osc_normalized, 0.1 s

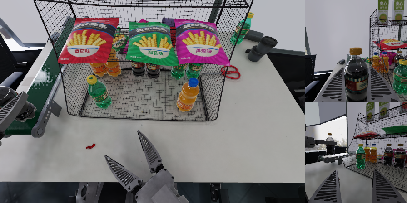R 423 -50 77, 76 65 -6, 65 -76 0, 100. L 534 269 170, 99 -8 -8, -8 -100 -1, 69. Camera 316 -129 494, 53 0 -85, 1 -100 0

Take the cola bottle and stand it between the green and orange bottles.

[0.000, 0.000, 0.000, 0.000, 0.000, 0.000, -0.70, -0.095, -0.120, -0.012, -0.001, 0.001, -0.078, 0.03]
